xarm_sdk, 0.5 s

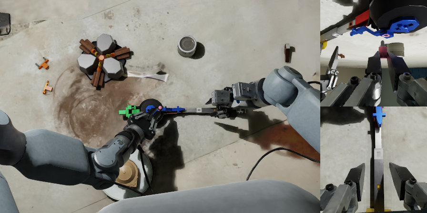R 326 -166 50, 5 53 -85, 99 -10 0, 35. L 341 -10 82, 56 -59 -58, 72 70 -1, 10. Camera 117 19 1204, 20 -3 -98, -14 -99 0
right.set_servo_cartesian([325.5, -166.0, 49.7, -179.8, -31.9, 83.9])
right.set_gripper_position(297)
left.set_servo_cartesian([341.2, -10.2, 81.6, -178.8, 54.8, 135.0])
left.set_gripper_position(88)

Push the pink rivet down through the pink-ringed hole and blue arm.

right.set_gripper_position(288)
left.set_servo_cartesian([343.2, -4.8, 75.8, -179.1, 54.6, 135.5])
left.set_gripper_position(0)
